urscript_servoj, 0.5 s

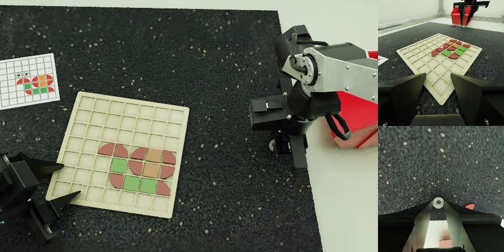R joints 10 105 60 -45 -1 -79, 299 -240 27, -1 0 -100, 100 -1 -1, 23. L joints -15 99 7 50 31 29, 239 133 14, 48 -66 -58, -83 -55 -5, 53. Camera 9 3 691, 44 -11 -89, -5 -99 10
servoj([0.1751, 1.8272, 1.0499, -0.7794, -0.0090, -1.3845]) # right
rq_move(187) # right
servoj([-0.2578, 1.7248, 0.1243, 0.8794, 0.5339, 0.4999]) # left
rq_move(100) # left

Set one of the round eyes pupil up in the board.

servoj([0.4022, 1.8624, 1.1968, -0.8460, -0.0064, -1.1264]) # right
rq_move(208) # right
servoj([-0.2561, 1.7491, 0.1056, 0.8132, 0.4914, 0.5064]) # left
rq_move(103) # left
